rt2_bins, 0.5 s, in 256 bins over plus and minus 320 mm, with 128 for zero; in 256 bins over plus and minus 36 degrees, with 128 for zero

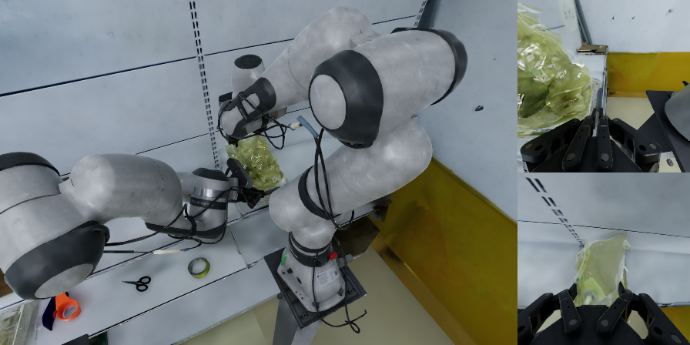R 407 -368 210, 24 -6 -97, 4 -100 7, 81. L 256 -355 91, 5 -81 -58, -100 -5 0, 10. Camera -307 -83 874, 62 -29 -73, -42 -91 0

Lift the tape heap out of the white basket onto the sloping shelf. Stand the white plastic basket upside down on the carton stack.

0 126 121 165 128 128 128 139 128 128 128 128 128 128 255
